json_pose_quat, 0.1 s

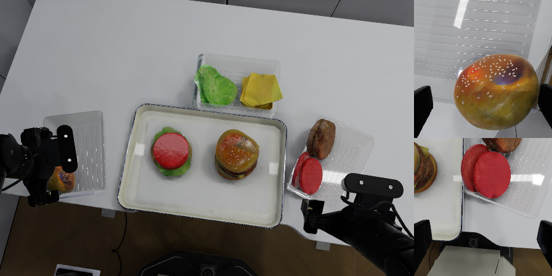R 230 -197 163, 39 15 -91, 3 -99 -15, 99. L 239 366 85, 12 9 -99, -92 -36 -14, 99. Camera 142 17 755, 30 5 -95, 15 -99 0
{"right": {"position": [0.230, -0.197, 0.163], "rotation": [0.078, -0.976, 0.003, -0.201], "gripper": 0.099}, "left": {"position": [0.239, 0.366, 0.085], "rotation": [0.070, -0.823, 0.563, -0.025], "gripper": 0.099}}

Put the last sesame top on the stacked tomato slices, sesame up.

{"right": {"position": [0.230, -0.198, 0.162], "gripper": 0.100}, "left": {"position": [0.250, 0.371, 0.078], "rotation": [0.072, -0.823, 0.562, -0.027], "gripper": 0.100}}
